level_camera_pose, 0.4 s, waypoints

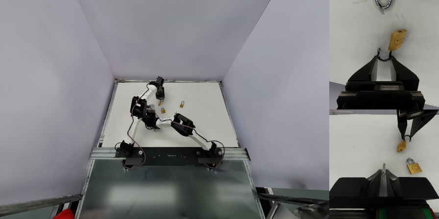R -108 974 559, 2 31 95, 100 0 -2, 14. L -21 950 703, 20 92 35, -98 22 0, 28. Camera 992, 1 86 52, 100 -1 0
R473743390502531595600500498014 L495738426520592535402522500028

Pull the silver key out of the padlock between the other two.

R474742388502531595600499498000 L502736424529589534405531500000
